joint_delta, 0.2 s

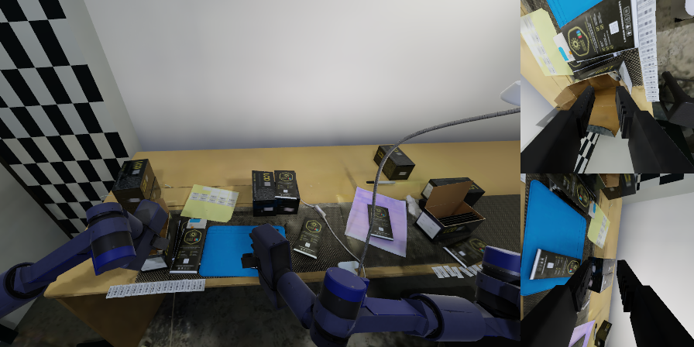R joints -24 83 12 -113 -7 80 -23, 501 15 244, 81 40 -42, 40 14 91, 24. L joints 22 72 -32 -108 -30 112 44, 529 297 187, 39 12 -91, -89 28 -35, 20. Base. Camera 170 0 744, 77 0 -64, 1 -100 1

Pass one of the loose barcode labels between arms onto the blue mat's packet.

R500500500500500500500501 L491518569508514504535499 B500500500
